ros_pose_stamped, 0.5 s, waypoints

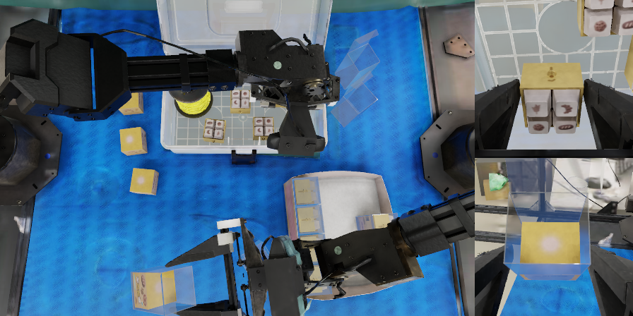R -216 84 217, -15 99 0, 99 15 2, 50. L 111 -88 68, 16 1 -99, 4 100 1, 41. Camera -138 10 678, 20 0 -98, 1 -100 0
right_pose: {position: {x: -0.2157, y: 0.0836, z: 0.2171}, orientation: {x: -0.457, y: -0.541, z: -0.466, w: 0.531}}
right_gripper: {position: 0.0505}
left_pose: {position: {x: 0.1111, y: -0.0876, z: 0.0680}, orientation: {x: 0.020, y: 0.996, z: 0.006, w: 0.081}}
left_gripper: {position: 0.0414}

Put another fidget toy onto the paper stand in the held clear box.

right_gripper: {position: 0.0396}
left_pose: {position: {x: 0.0877, y: -0.0201, z: 0.2442}, orientation: {x: -0.198, y: 0.974, z: -0.073, w: 0.084}}
left_gripper: {position: 0.0304}
